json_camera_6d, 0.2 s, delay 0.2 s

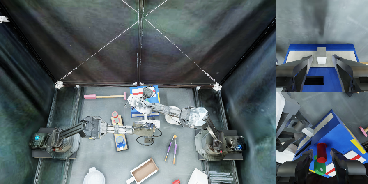R 21 97 1160, 20 19 96, -75 -61 27, 37. L 52 174 1212, -6 -15 99, -100 6 -5, 42. Camera 1228, 2 -44 -90
{"right": {"position": [0.021, 0.097, 1.160], "rotation": [-0.635, 0.772, -0.020, -0.747, -0.607, 0.273], "gripper": 0.037}, "left": {"position": [0.052, 0.174, 1.212], "rotation": [0.049, 0.988, 0.149, -0.997, 0.057, -0.050], "gripper": 0.042}}

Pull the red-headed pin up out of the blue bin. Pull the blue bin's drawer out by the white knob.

{"right": {"position": [0.021, 0.097, 1.160], "rotation": [-0.635, 0.772, -0.019, -0.747, -0.607, 0.273], "gripper": 0.036}, "left": {"position": [0.051, 0.177, 1.218], "rotation": [0.047, 0.987, 0.151, -0.996, 0.057, -0.063], "gripper": 0.042}}
